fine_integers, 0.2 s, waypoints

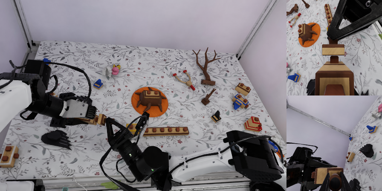R 208 195 151, 84 53 12, 31 -28 -91, 17. L 229 271 142, 12 -71 -69, -91 20 -36, 31. Camera -122 206 699, 62 -18 -77, -10 -98 15
20809,19481,15149,-14891,4536,-11434,1720,22935,27130,14166,14885,-21505,10120,3121

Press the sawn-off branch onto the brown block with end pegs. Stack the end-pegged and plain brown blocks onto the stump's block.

20794,19701,15029,-14913,4488,-11421,300,22936,27128,14169,14884,-21503,10122,1823
